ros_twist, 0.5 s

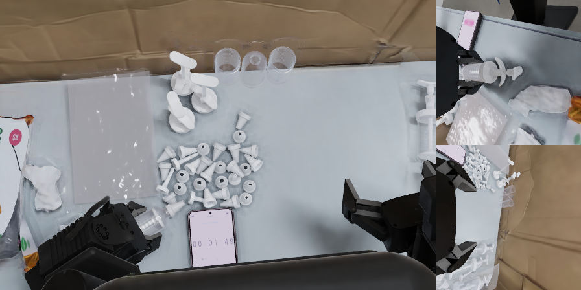R 252 -227 158, 80 13 -59, 15 -99 -1, 107. L 205 129 22, 16 -31 -94, 89 46 0, 41. Camera 162 13 920, 18 -1 -98, -8 -100 0

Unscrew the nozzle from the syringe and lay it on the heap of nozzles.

right_twist: {linear: {x: -0.003, y: 0.067, z: 0.012}, angular: {x: 0.33, y: 0.12, z: 0.16}}
right_gripper: {position: 0.042}
left_twist: {linear: {x: 0.008, y: -0.008, z: 0.113}, angular: {x: -0.09, y: -0.12, z: -0.21}}
left_gripper: {position: 0.000}
